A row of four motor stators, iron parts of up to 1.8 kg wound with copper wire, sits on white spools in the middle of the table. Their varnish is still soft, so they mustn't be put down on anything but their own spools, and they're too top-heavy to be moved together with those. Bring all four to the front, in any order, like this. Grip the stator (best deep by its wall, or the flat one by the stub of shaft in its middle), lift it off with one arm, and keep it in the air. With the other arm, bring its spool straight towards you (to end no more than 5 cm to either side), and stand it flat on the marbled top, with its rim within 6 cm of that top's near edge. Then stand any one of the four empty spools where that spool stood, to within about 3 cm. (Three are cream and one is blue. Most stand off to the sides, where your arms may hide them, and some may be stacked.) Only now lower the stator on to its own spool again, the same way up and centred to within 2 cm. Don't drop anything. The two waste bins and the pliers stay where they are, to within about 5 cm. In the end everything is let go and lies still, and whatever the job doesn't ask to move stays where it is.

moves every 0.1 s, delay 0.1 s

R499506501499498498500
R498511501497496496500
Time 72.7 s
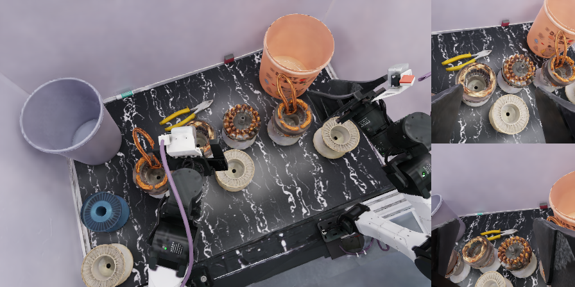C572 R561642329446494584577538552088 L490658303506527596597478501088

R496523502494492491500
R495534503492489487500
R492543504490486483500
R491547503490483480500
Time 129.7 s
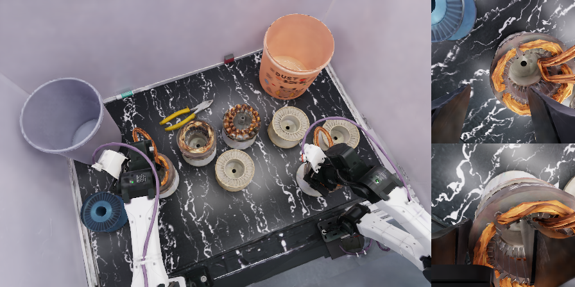C572 R582732293464589527553496585057 L442712287449584520538501592071

R506499483492500499500
R505480484495500503500
R504463486497500506500
R502448488500500509500
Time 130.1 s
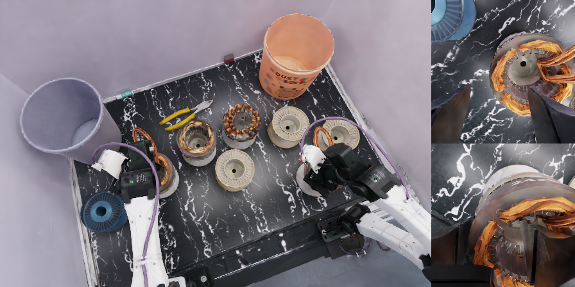C572 R583729292464590526554497584057 L442712287449584520538501592071

R502444488501499510500
R503456485499498508500
R504468483497497506500
R503485482494497503500
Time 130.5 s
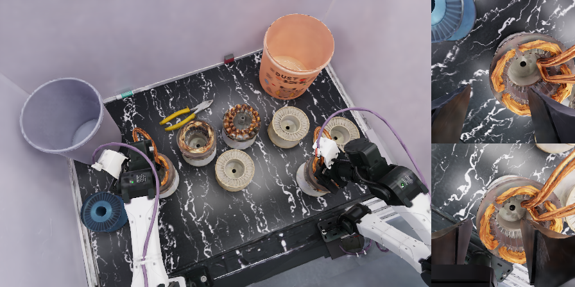C572 R582712293456583534555495583057 L442712287449584520538501592071

R503494483494497502500
R502499485494497501500
R501500487495497501500
R501499488495498501500
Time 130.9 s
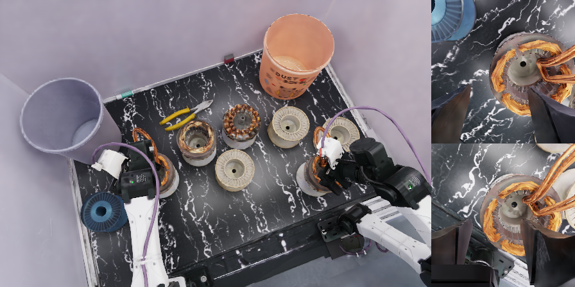C572 R583711292456584532555497583057 L442712287449584520538501592071

R501499489496498502500
R501499490496498501500
R500499493498498501500
R500499496
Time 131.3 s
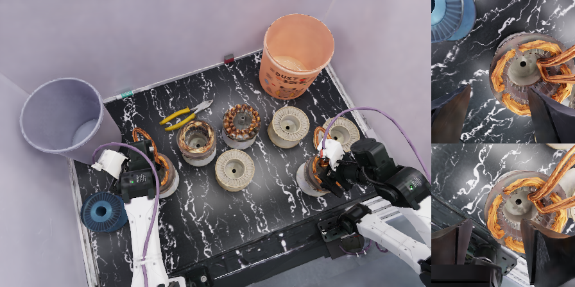C572 R583711289454584529554500584057 L442712287449584520538501592071

hold
hold
hold
hold
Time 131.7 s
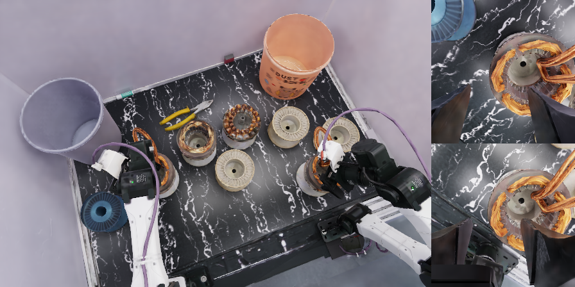C572 R583711289454584528553501585057 L442712287449584520538501592071

hold
L500504500
L500508500499500499500
L500516501498500497500
L499521502498500496500
L500527503498500494500
L503531504498501493500
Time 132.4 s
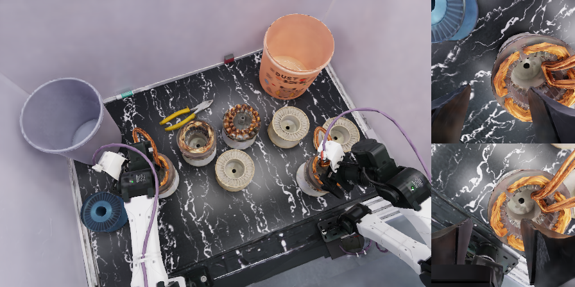C572 R583711289454584528553501585057 L440718286450585516537504593071

L505532505499501492500
L506532506499502491500
L506531507500502491500
L505531507500502491500
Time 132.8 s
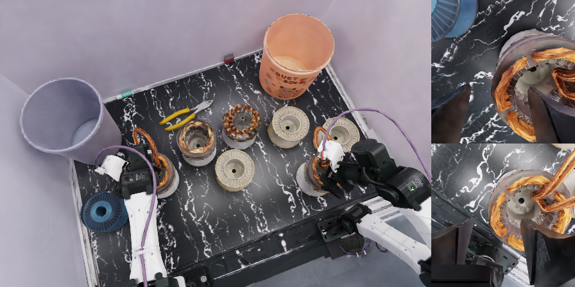C572 R583711289454584528553501585057 L440727285454588514537504593071

L506528507500502491500
L506525507500502492500
L506518507501502493500
L506514505501502494500
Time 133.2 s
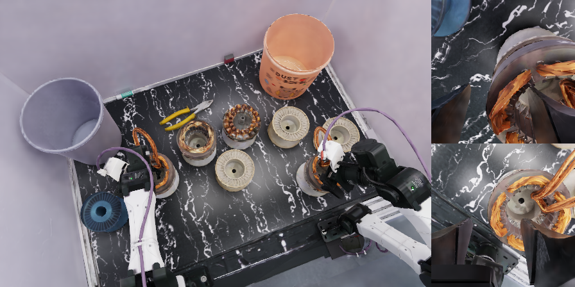C572 R583711289454584528553501585057 L440733286458590513537504593071

L506511504501501495500
L506510504500501495500
L506508503500501495491
L506507503500501496491
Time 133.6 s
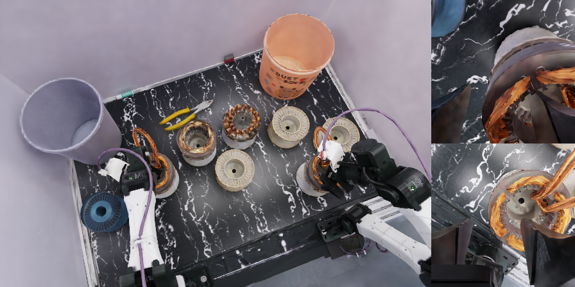C572 R583711289454584528553501585057 L440735286460591513537503593069

L506505502500501496494
L506505502500501496500
L506504501500501496500
L505504501500501496500
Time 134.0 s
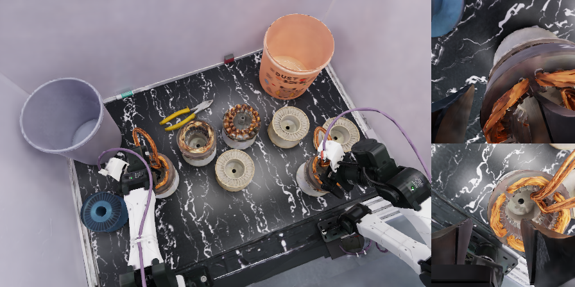C572 R583711289453584528553501585057 L441736287461591514537502593062

L505504501500501497460
L503504501499501498460
L502502500500501499460
L502502500500500499465
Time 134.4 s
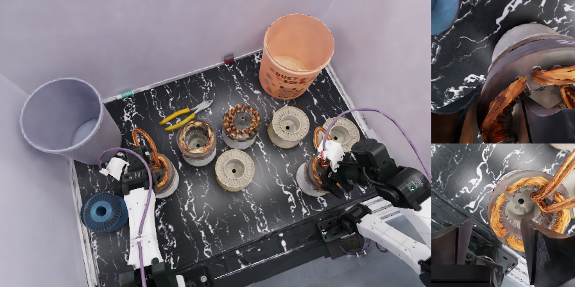C572 R583711289453584528553501585057 L441736287462591514538502592036

L502502500500500499465
L502502500500500499465
L502496500
L502491500
L501482500
L501472500
L501467501
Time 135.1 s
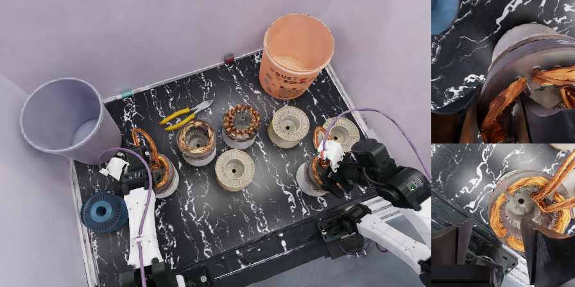C572 R583711289453584528553501585057 L441736287462592512538503592036

L501463501
L501464502503500500490
L500465502505500501490
L500466505507499501490
